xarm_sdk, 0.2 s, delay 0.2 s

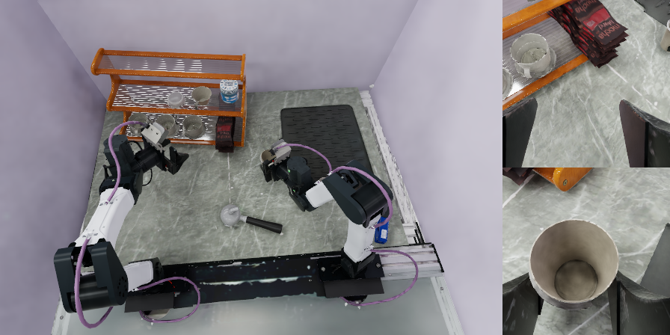R 383 -79 43, 82 49 -30, 52 -86 0, 56. L 373 223 191, 71 -64 -29, -67 -74 -1, 81. Camera -100 17 957, 45 -3 -89, -7 -100 0
right.set_servo_cartesian([383.2, -78.7, 43.5, 179.5, -72.6, 31.5])
right.set_gripper_position(541)
left.set_servo_cartesian([373.2, 222.8, 191.3, -178.8, -73.4, -43.5])
left.set_gripper_position(782)

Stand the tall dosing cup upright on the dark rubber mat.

right.set_servo_cartesian([382.5, -82.1, 28.9, 171.7, -74.4, 38.7])
right.set_gripper_position(374)
left.set_servo_cartesian([373.2, 222.8, 191.3, -178.5, -73.4, -43.6])
left.set_gripper_position(776)
